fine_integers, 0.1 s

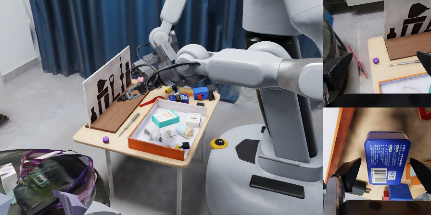R 353 -127 19, -22 -13 -97, 49 -87 0, 78. L 420 223 213, 81 -11 -57, -16 -99 -3, 98. Camera -54 1102 756, 32 -80 -51, -93 -36 -1
35348,-12746,1945,29511,7628,-3849,7800,42004,22325,21272,27378,-2423,14264,9840

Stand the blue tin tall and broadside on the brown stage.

35165,-12807,1818,29506,7639,-3975,6942,42003,22325,21271,27378,-2423,14264,9840
